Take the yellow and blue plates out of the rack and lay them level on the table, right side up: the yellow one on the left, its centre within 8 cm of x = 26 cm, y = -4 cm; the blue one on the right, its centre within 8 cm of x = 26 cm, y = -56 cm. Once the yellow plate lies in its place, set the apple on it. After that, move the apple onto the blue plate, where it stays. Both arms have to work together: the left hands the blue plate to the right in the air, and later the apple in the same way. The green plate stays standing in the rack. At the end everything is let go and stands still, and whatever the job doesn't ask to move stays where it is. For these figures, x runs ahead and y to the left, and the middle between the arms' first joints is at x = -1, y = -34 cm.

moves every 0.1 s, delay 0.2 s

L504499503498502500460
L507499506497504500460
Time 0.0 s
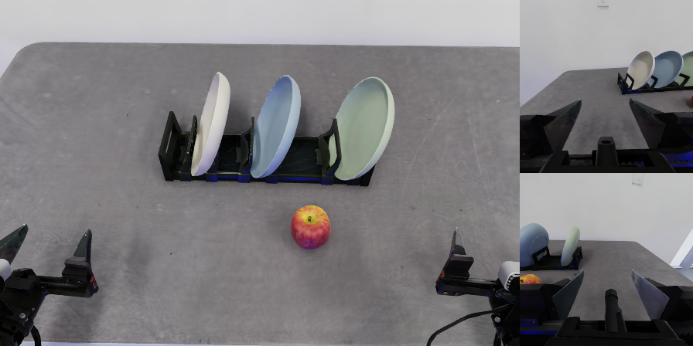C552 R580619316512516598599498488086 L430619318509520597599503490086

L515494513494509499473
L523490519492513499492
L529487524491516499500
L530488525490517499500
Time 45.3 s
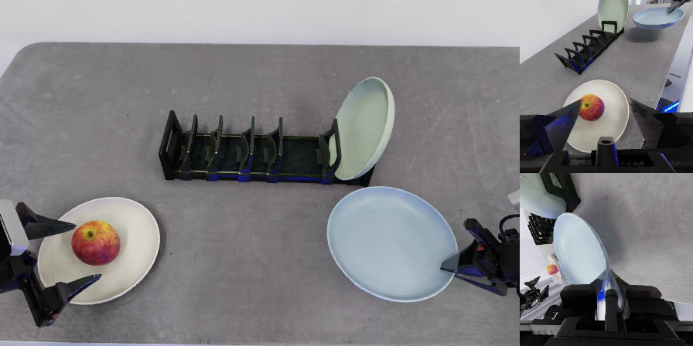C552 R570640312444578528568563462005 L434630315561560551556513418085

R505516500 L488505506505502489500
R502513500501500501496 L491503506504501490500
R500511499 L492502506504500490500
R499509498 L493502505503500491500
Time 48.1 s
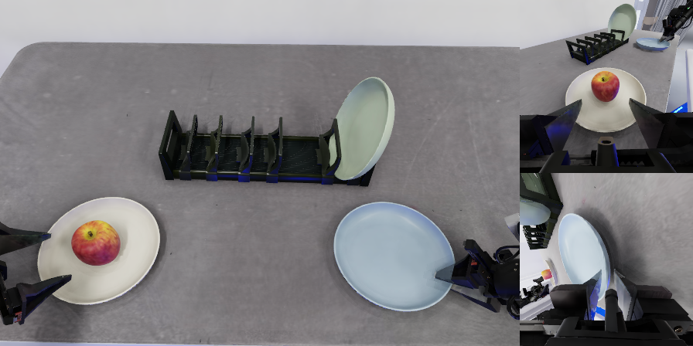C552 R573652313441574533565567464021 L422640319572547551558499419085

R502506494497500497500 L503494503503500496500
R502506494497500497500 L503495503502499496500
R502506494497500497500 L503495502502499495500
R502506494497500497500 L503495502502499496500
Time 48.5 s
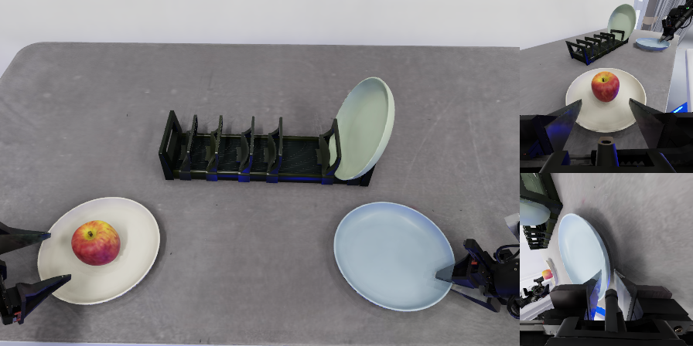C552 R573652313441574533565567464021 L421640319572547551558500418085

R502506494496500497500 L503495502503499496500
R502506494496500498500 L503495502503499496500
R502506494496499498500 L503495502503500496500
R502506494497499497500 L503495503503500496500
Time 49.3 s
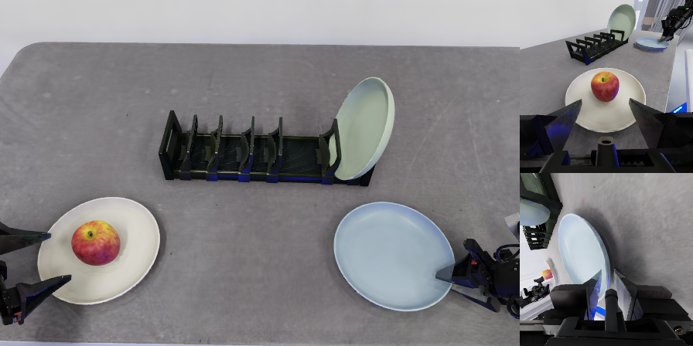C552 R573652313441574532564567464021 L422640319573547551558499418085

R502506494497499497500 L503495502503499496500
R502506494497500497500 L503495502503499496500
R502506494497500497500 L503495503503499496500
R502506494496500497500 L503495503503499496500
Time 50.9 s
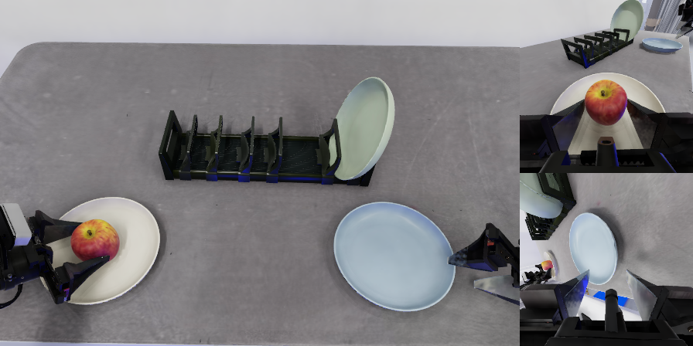C552 R576637311442577526572563472077 L432646329572545553560499420065

R483476498501489499500 L504497499502501497460
R484476498501489499500 L504497499502502497460
R484477498500490500500 L505490499501502497490
R484478497500490500500 L506482500501502497490
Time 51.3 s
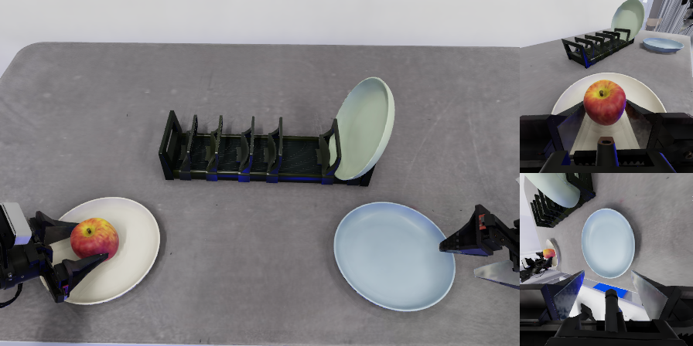C552 R570628312441578520577562485084 L432646329571545553560499420064

R488484497500493500500 L507476501502502497490
R492489497500495500500 L507476500501501496490
R495493497499497500500 L507479500501501496490
R495494497 L507482500500501496490
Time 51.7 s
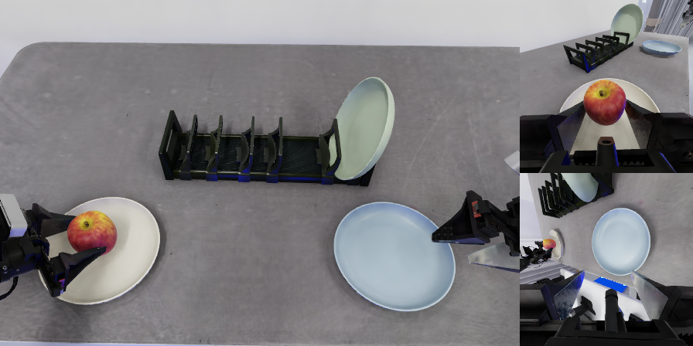C552 R566622312440578515579561493084 L433639329571545553560500420064

R496496497499498500500 L506486500501502497490
R497496498 L505488500501502497490
R497496498500498500500 L505489499501502497490
R496496498 L505488500501502497490
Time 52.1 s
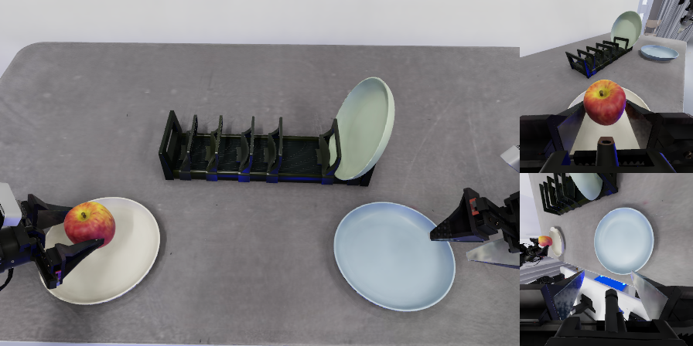C552 R565621312440579514579561495084 L434635330571546553560499420064

R496496497 L505488500501502497490
R497495497500498501500 L505488500502501497490
R498496497 L505492500502501496490
R498497498 L504495500502502496490
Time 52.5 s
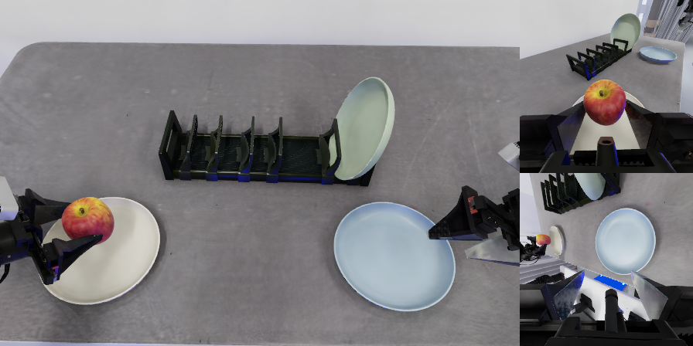C552 R565620312440579513579561497084 L434631330571546553560499420064

R498498498 L504496500502502497490
R498499498 L504495500502502497490
R498499498 L504495500502502497490
R498499498 L504496500502502497490
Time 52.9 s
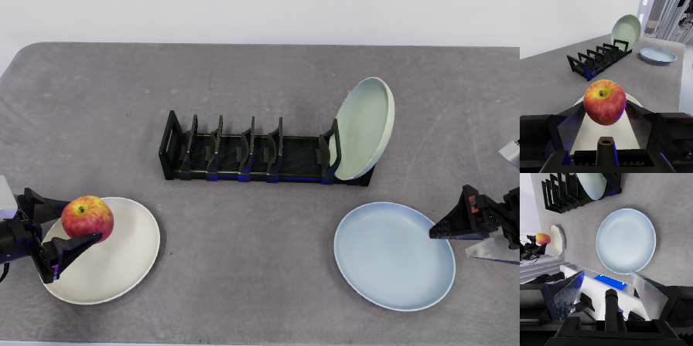C552 R565620312440579513579561497084 L434631330571546553560499420064

R498499498 L504496500502502497490
R498498498 L504496500502502497490
R498498498 L504496500502502497490
R498499498 L504496500502502497490
R498499498 L504496500502502497490
R498499498 L504496500502502497490
R498499498 L503497500
R498499498 L501498500
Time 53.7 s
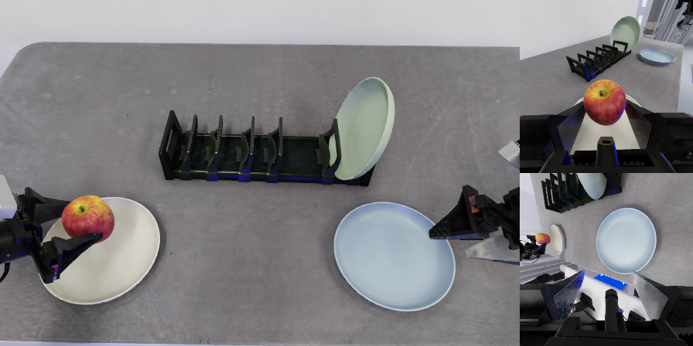C552 R564619312440579513579561497084 L435631330573544553559498420064

R498499499
R499499499
hold
hold
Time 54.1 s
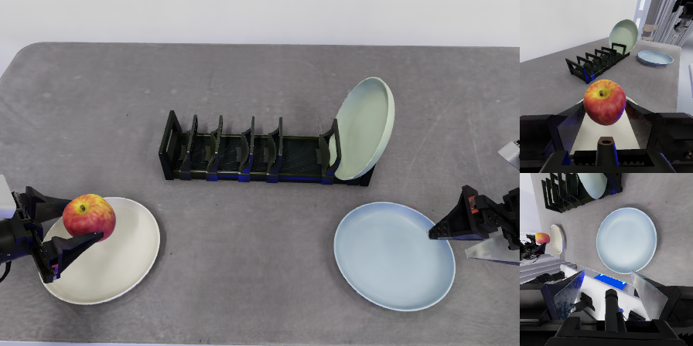C552 R564619312440579512579561498084 L435630330573543553559499419064

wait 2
R495498501500499500500 L504497499
R492496502500498499500 L508494499
R483493505501495499500 L516488499
R478490507501494498500 L522485498
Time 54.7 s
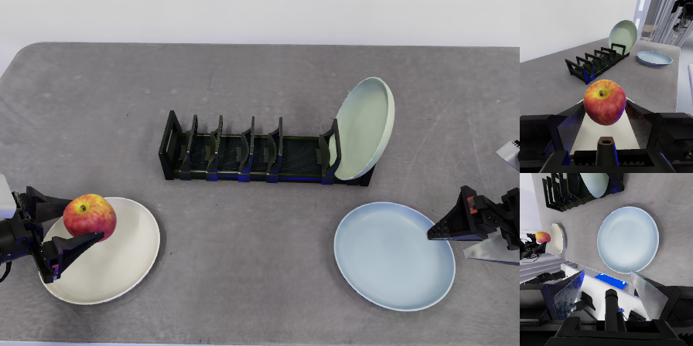C552 R562619312439579511579561499084 L437629329574542552558499419064

R473489509502492498500 L528485498
R472489510502492498500 L530487499499497501490
R471489510502492497500 L531488500499497500490
R471489510501492497500 L530489501499496500490
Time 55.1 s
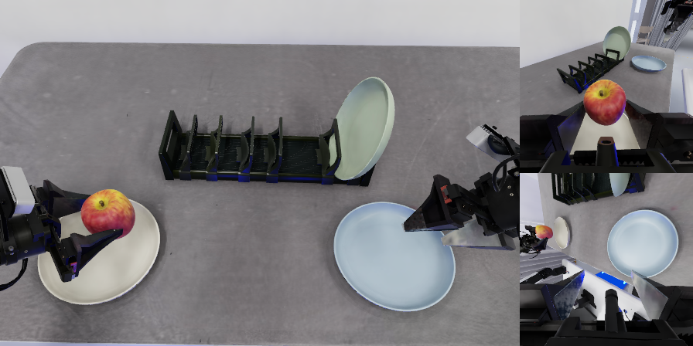C552 R552614314439579506579561510084 L448623327575542551556499417064

R471489511502492497500 L531490501499496500490
R471490510502492497500 L531490502500496501490
R471490510502492497500 L531490503500496501490
R471490511502492497500 L531491503500496500490
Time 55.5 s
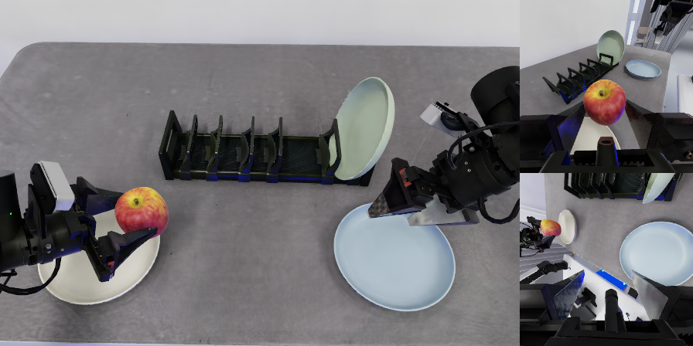C552 R540610318440580500578558521084 L462619325575543550556498417064

R471491510502492497500 L532490504501495500490
R471491509502492497500 L532489505502495500490
R470491509502491497500 L532489506502495500490
R470491509502491497500 L532489506502496499490
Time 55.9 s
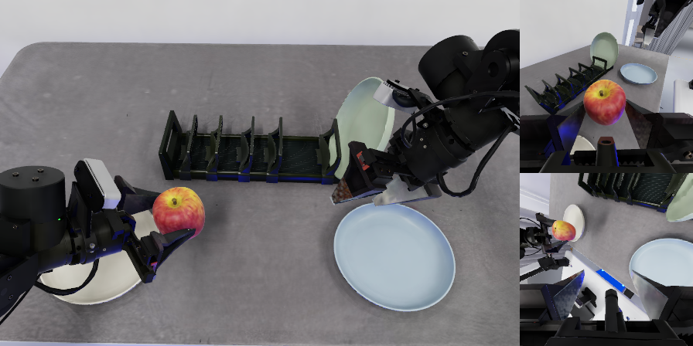C552 R529605322442581495576556533084 L476617324575544549556498417064

R471493509501492497500 L531490506502496499490
R475495507501493497500 L528491507502496499490
R482498505501495497500 L520492507502495499490
R486499505501496497500 L516493508502496499490
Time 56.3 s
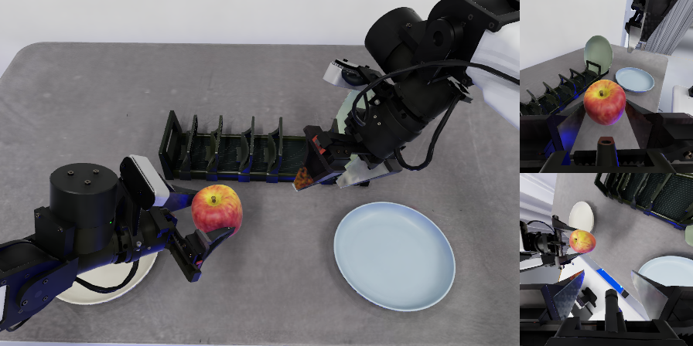C552 R517602325444583490572554543084 L489616323575545549556498417064

R488500505501497498500 L514494508502496499490
R489501504501497498500 L512495507502497499490
R491501503501497498500 L510495507502497499490
R493502504 L508495507502497499490
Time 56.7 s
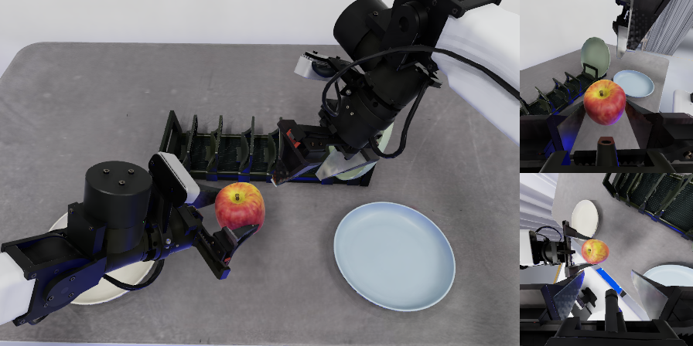C552 R512601326446583488571553547084 L495615324574545550557498418064

R495502503 L506494507502497499490
R495502503501499499500 L505495507502497499490
R494502503501498499500 L506495507502497499490
R493502503501497498500 L506496506502497499490
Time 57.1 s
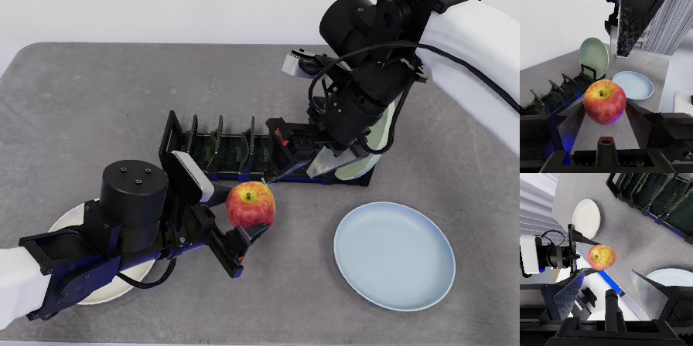C552 R509600327447584487570552549084 L498615325574545550556498418064

R495503503 L504495506502497498490
R498503502 L501495506502497498490
R500503502 L500494506502497499490
R500502502 L499495505502497499490
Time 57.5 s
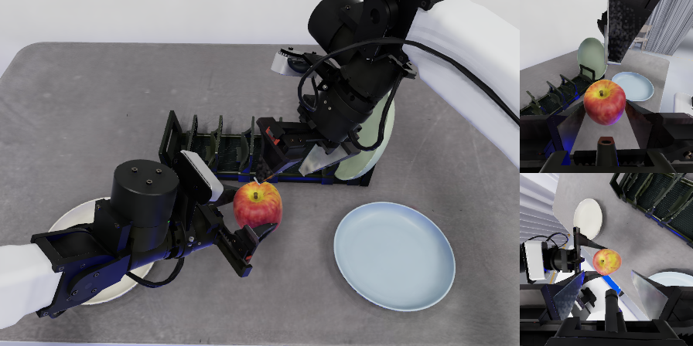C552 R507600327448584486569552550084 L500615325574545550557498418064

R500502502 L499496505502497499490
R500502503 L498497505502497499490
R500503503 L499496505502497499490
R500503502 L499496504502497499490
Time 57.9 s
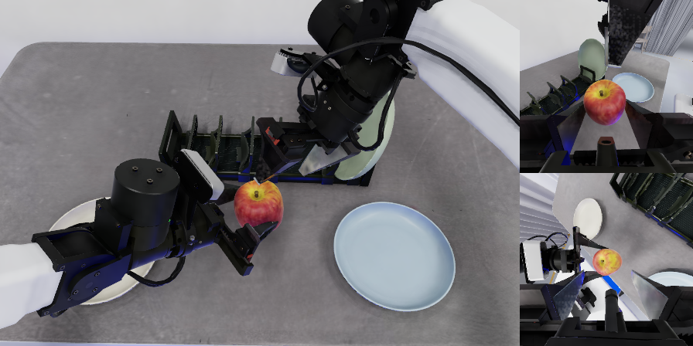C552 R507600327448584486569552550084 L500615325574545550557498418064

R501503502 L499496504502497499490
R500503502 L498496505502497499490
R500503502 L498496505502497499490
R500503502 L498496505502498499490
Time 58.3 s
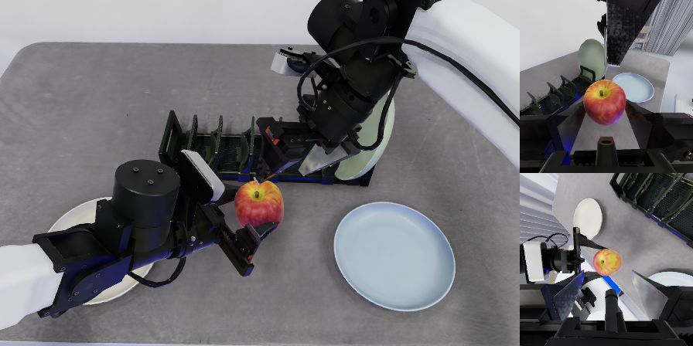C552 R507600327448584485569552550084 L500615325574545550557498418064

R500503502 L498496505502498499490
R500502503 L499496504502498499490
R500502503 L499496504
R500502503 L499496504502498499490
R501503502 L499496504
R501503502 L499496504
R498508500500501499500 L499496504
R494513497500502500500 L499496504
R489519496 L499496504
R486519498501502500500 L499497503
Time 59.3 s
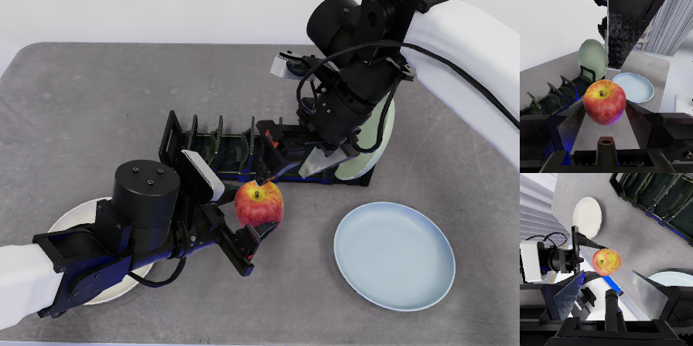C552 R507603326448584484570552550084 L500615325574544550557498418064

R487518500 L499498502
R490515501
R492513502
R493510502
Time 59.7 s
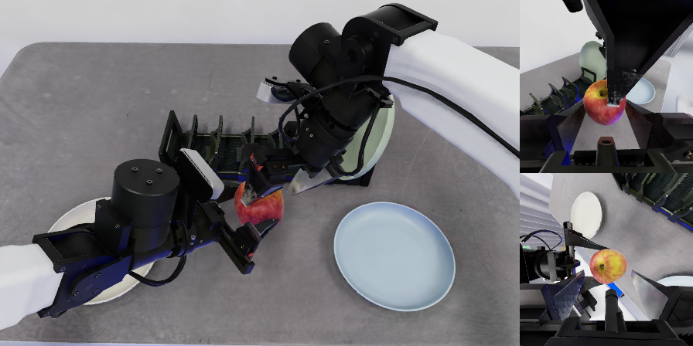C552 R502610324448584484570552549084 L500614326574543552558499418064

R494508502
R495507503
R496506503
R497506502
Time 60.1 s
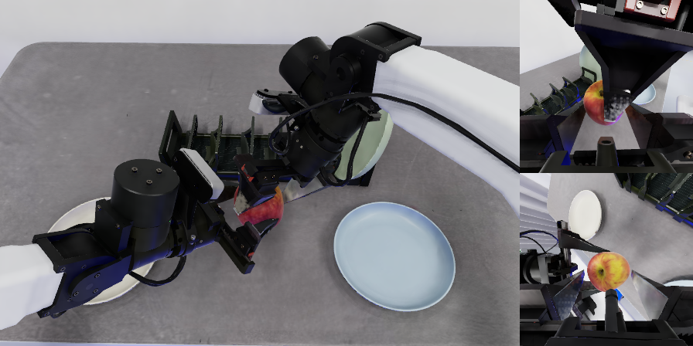C552 R500613323448584485570552549084 L500614326574543552558499419064

R496508502
R496507502
R498504503501502500460
R499503503501502500460
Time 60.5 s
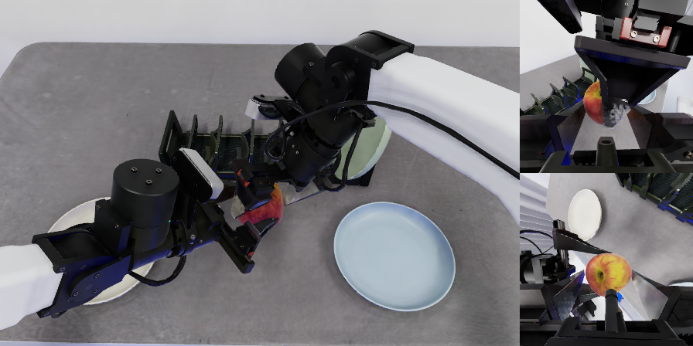C552 R499615323447584485570552549084 L500614326574543552558499419064

R498501502501501501460
R498500502501501500460
R499500502500501500460
R499500502500501500460
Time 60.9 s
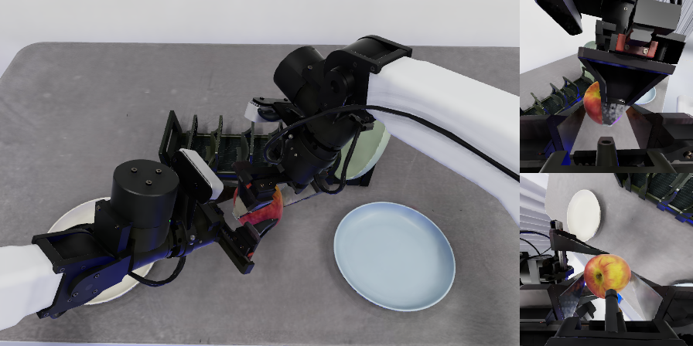C552 R499615323448584486570552549075 L500614326574543552558499419064

R499500502
R498500502
R498500502
R498500502
R498501502
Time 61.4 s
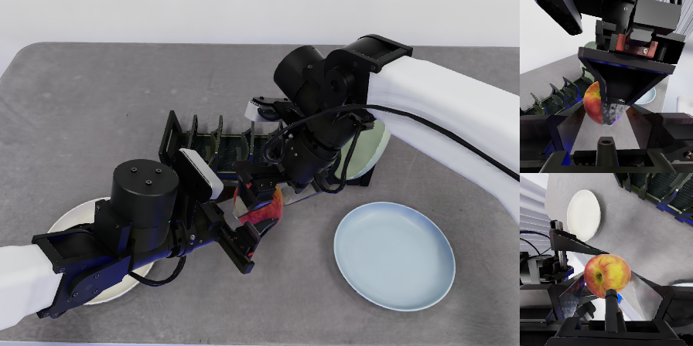C552 R499615323448584486570552549075 L500614326574543552558499419064

R498501502
R499501501
R499501501
R498501502
R499501502
R499501501
R499501501
R498501501
R499501502 L500500500500500500522
R499501501 L500500500500500500522
L500500500500500500519
L499503500
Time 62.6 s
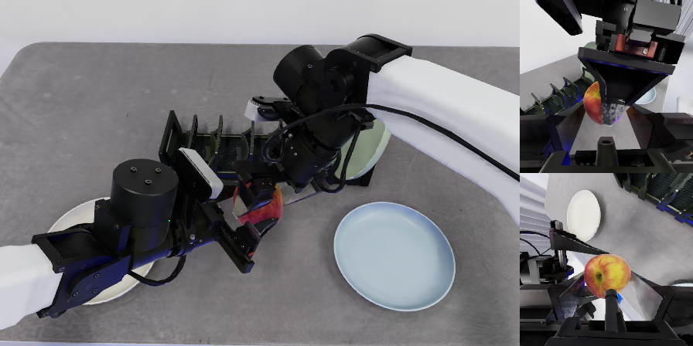C552 R499615323448584486570552548075 L500613326574542553558499419082

L499503500
L500502499
L500502499
L495500496
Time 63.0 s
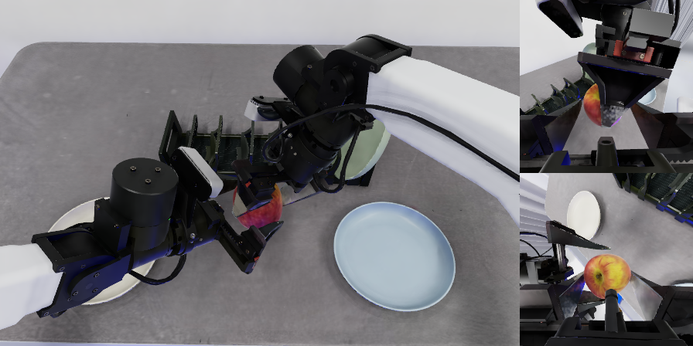C552 R499615324448584486570552548075 L500613326574542553558499419085

L491497492
R504501500 L484494486
R509502500 L479492482
R521505501502500499490 L476491480
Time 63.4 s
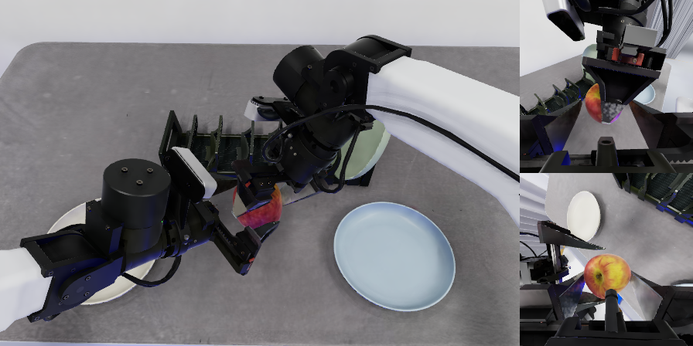C552 R499616323448584486571552548075 L497611324574541553559499419085

R529506501503499499490 L476492479
R535508502503499498490 L480495482498501502500
R536509502503499498490 L484497485498501502500
R537510501504499497490 L487499488
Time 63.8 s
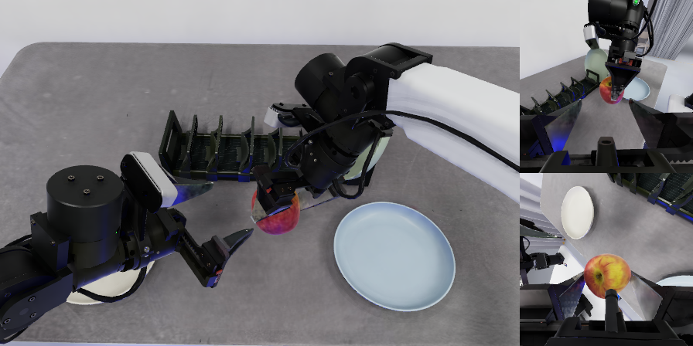C552 R509618323449585487572551548075 L488605318574541554559499420085

R537510501504499497490 L489499489
R536511501504498498490 L492500490
R536512501503498498490 L493501492
R536513501503498498490 L494501493
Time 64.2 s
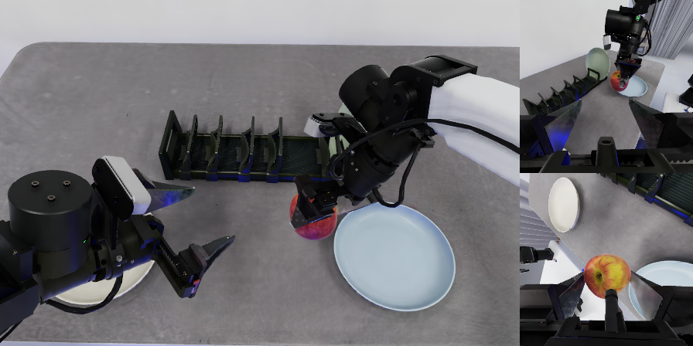C552 R522623323451587489573548548075 L484603315573542554560499420085

R536513501504499497490 L494500493
R536514500504498497490 L495500493
R535515500503498497490 L495500494
R534517500503498498490 L497501496
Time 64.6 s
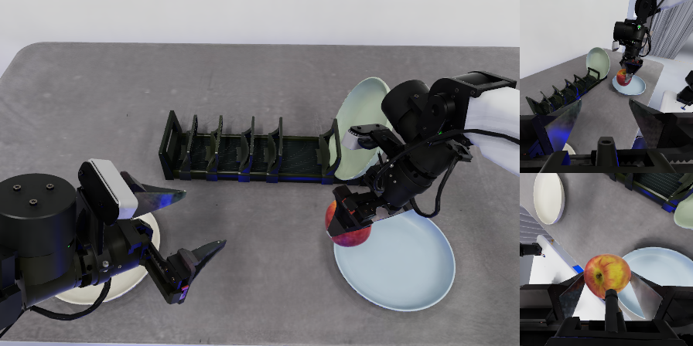C552 R536628323453588491575544550075 L482603313573542554560499420085

R533518500503498498490 L499501497
R530519500503498498490 L500501498
R525519500502498498490 L500501498
R518515500 L501501498
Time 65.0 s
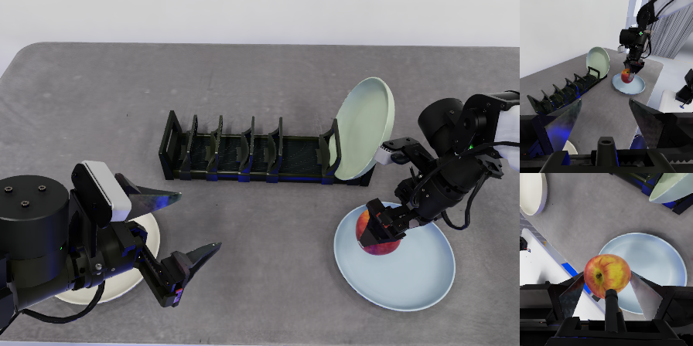C552 R548635323455589493575542551075 L481603312573542554560499420085

R512514500 L501501498
R508514500 L500501498
R507513499 L500501498
R506510499 L501501498
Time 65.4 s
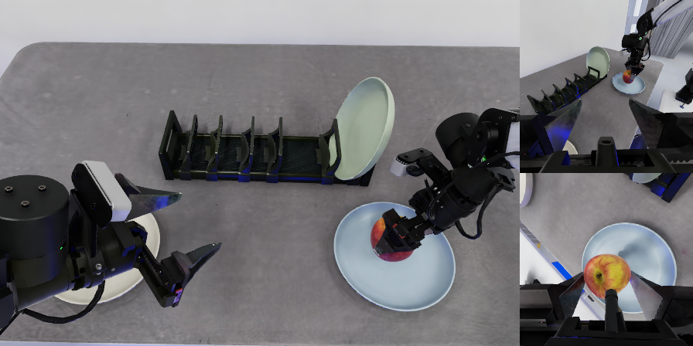C552 R553641323456590493575541552075 L481603312573543553560499420085

R505508499 L501501498
R504507499 L500501498
R503507499
R503507499 L500501498
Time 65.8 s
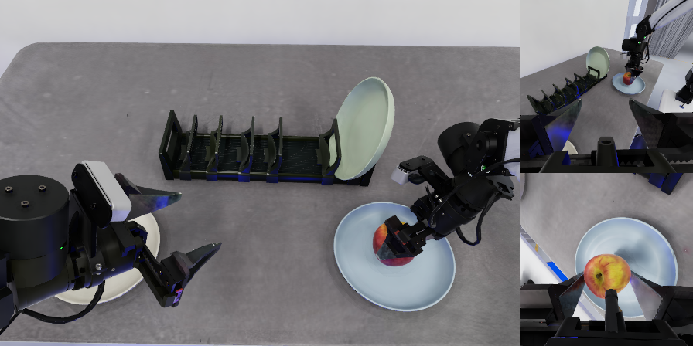C552 R554645323456590493575541552075 L481603312573543553560499420085

R503508499 L500501498
R502505499 L500501498
R502502499500500499514 L501501498
R502502498500500499512 L501501498
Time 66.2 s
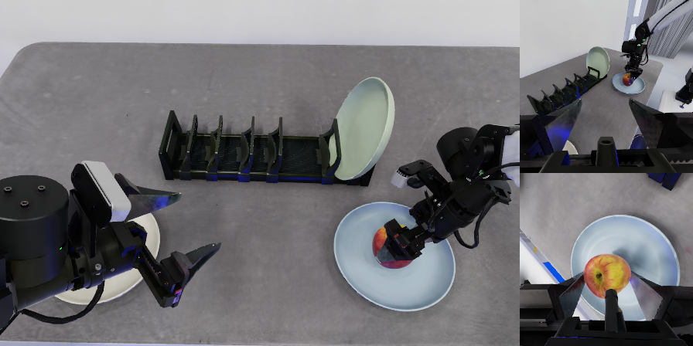C552 R555647323456589494575541552075 L481603312573543553559499420085

R502502498500500499510
R501501499
R501500499
R501500498
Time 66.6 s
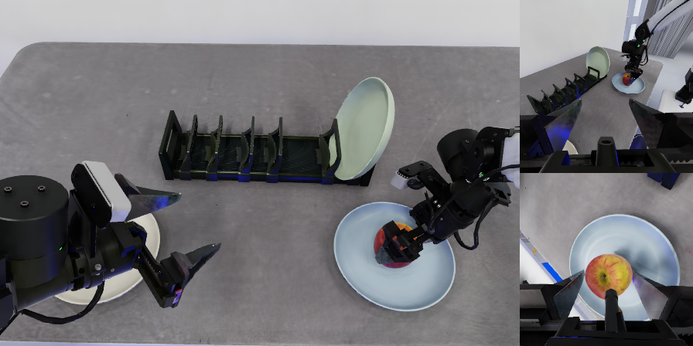C552 R555647323456590494575540553084 L481603312573543553559499420085

R501500498
R501500498
R501500498
R501500498
R501500499
R503496499
R504493500
R508483501
R511476501
R516467500
